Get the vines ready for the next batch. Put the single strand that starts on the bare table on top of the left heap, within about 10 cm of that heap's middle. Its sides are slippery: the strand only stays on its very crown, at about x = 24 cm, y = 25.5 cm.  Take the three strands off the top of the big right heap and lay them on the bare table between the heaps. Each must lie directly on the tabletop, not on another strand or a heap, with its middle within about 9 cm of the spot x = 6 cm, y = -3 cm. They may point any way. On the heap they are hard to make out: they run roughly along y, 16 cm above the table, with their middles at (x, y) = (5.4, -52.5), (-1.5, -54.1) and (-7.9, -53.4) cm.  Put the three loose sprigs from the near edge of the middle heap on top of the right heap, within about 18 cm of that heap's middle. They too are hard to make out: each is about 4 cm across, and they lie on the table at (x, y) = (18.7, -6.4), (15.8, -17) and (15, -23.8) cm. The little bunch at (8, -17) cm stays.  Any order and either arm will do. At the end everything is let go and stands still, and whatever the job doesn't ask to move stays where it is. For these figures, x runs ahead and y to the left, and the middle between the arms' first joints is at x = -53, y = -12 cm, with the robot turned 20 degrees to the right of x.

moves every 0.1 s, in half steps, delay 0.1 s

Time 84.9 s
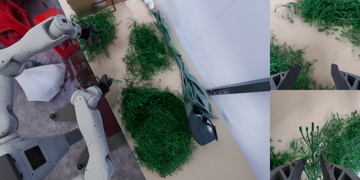C585 R462717287534579550521441578023e462654178 L446713355558579522535500407044e343662295

R479548548506488497490e477548526
R482550544504488498490
R482552542504488500490
R488554541504490498490
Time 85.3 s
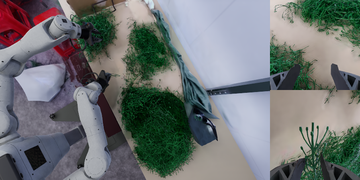C585 R458727297530577557512438577023e457662184 L446713355558579522535500407044e343662295

R488558537502490496490
R490558537504490496490
R492558535504490498490
R495556530502490498490
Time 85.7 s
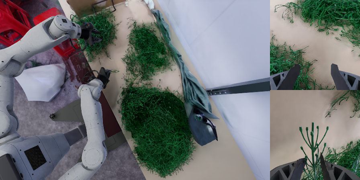C585 R455739305526574561505435576023e451669188 L446713355558579522535500407044e343662295

R498534520
R500528516502496498490
R498526520504494498490
R499528514
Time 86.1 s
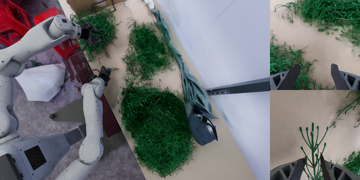C585 R454745309524573564501434575023e446673191 L446713355558579522535500407044e343662295

R499520512500498498490
R499516512502496498490
R501512510e483518504
R501512506
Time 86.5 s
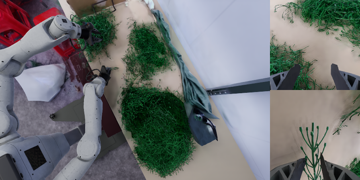C585 R454750311523572565499433575023e442676193 L446713355558579522535500407044e343662295

R495510508500498500490
R497506510
R501506508
R501506506502498500490
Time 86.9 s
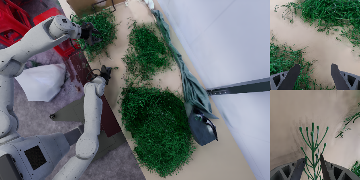C585 R453752312523572565498433575023e440678194 L446713355558579522535500407044e343662295

R502502504
hold
hold
hold
